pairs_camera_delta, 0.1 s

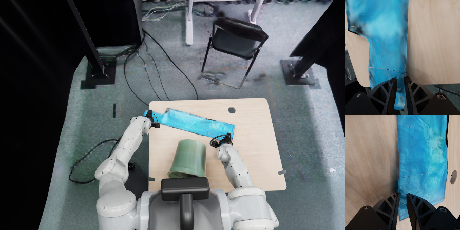R 326 159 1334, 17 -18 97, 23 -95 -21, 9. L -140 34 1389, 12 -6 99, -25 96 9, 9. Camera 1316, 0 -39 -92

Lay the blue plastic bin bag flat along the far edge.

R: position x=+13 y=-16 z=-17 rotation rx=+0.2 ry=+0.2 rz=-0.2 grip=-9 | L: position x=+16 y=-16 z=-18 rotation rx=+0.3 ry=+0.4 rz=-0.1 grip=-9
